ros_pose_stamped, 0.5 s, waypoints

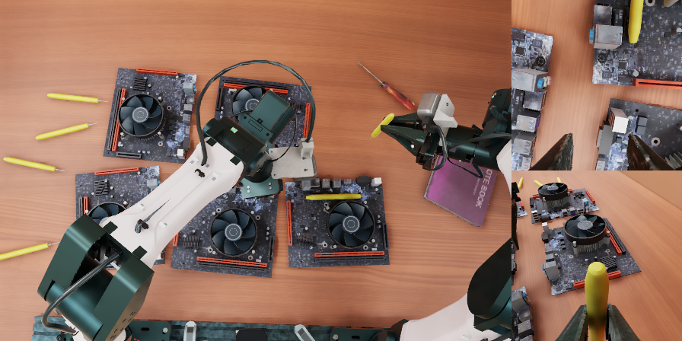R 393 -231 154, 35 87 -35, 92 -38 -3, 10. L 307 -28 79, -2 -31 -95, -99 -12 6, 33. Camera 148 1 863, 21 0 -98, 4 -100 1
right_pose: {position: {x: 0.3927, y: -0.2307, z: 0.1542}, orientation: {x: -0.687, y: -0.450, z: -0.467, w: 0.328}}
right_gripper: {position: 0.0099}
left_pose: {position: {x: 0.3065, y: -0.0283, z: 0.0794}, orientation: {x: 0.742, y: -0.652, z: 0.096, w: 0.123}}
left_gripper: {position: 0.0328}

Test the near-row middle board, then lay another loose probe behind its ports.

right_pose: {position: {x: 0.3927, y: -0.2306, z: 0.1542}, orientation: {x: -0.687, y: -0.450, z: -0.468, w: 0.328}}
right_gripper: {position: 0.0000}
left_pose: {position: {x: 0.3547, y: 0.1696, z: 0.0981}, orientation: {x: 0.762, y: -0.628, z: 0.139, w: 0.079}}
left_gripper: {position: 0.0340}
